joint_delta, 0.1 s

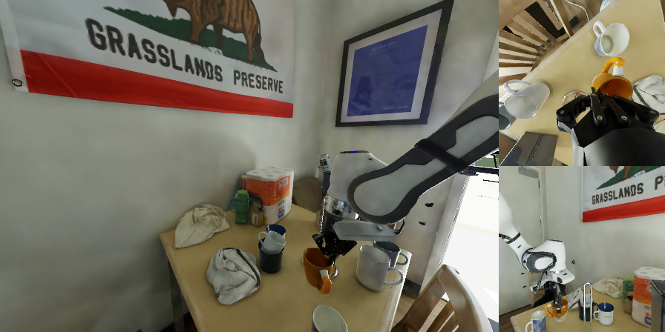R joints 16 9 -12 -136 6 147 34, 518 47 156, 4 4 -100, 58 81 5, 7. Camera 344 507 544, 77 -60 -21, -61 -79 1

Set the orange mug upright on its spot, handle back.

R471455493454497492362493
